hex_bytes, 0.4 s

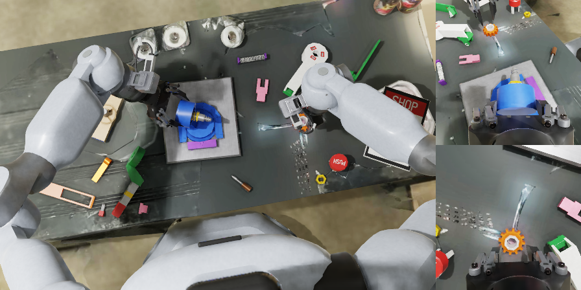R 228 1448 310, 0 100 0, -42 0 91, 44. L -85 1378 306, 55 82 -14, -24 -1 -97, 64. Camera 1500, 0 99 16, 100 0 0

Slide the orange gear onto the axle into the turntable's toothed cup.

80A7F989A8008008007F1800800800800800800C09
